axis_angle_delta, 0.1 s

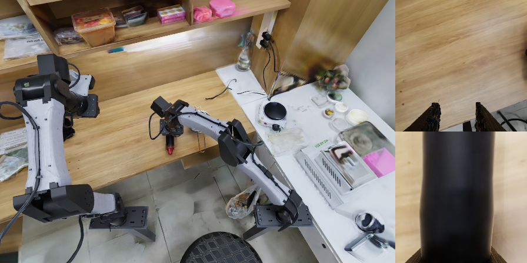R 372 139 20, 25 20 -95, 9 -98 -19, 33. L 277 356 306, 46 1 -89, 1 -100 0, 30. Camera -162 17 857, 54 -1 -84, -1 -100 0

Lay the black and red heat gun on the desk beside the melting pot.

right position: 1.0 0.5 1.1; rotation: 0.48 -0.83 -0.27 3.5; gripper: 0.0
left position: 0.0 0.0 0.0; rotation: -0.29 -0.25 -0.92 0.1; gripper: 3.0
